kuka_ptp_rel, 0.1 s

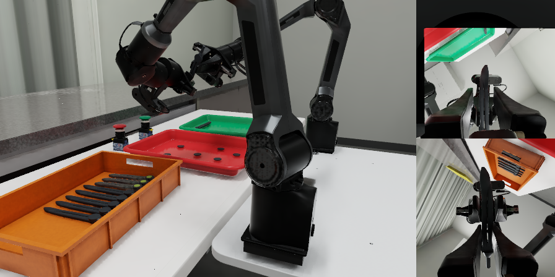R joints 10 86 -48 93 61 31, 292 -45 245, 27 94 -20, -84 13 -52, 12. L joints -17 107 -62 -90 65 -24, 315 -18 210, 2 -96 -27, 84 -13 52, 31. Camera -89 745 293, 39 -88 -27, -91 -41 0

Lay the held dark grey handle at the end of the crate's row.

R: PTP_REL {A1 0.00, A2 0.01, A3 0.02, A4 0.05, A5 -0.01, A6 -0.12}
R: GRIP(4.3)
L: PTP_REL {A1 -0.22, A2 -0.07, A3 -0.09, A4 -0.04, A5 -0.12, A6 -0.22}
L: GRIP(32.3)
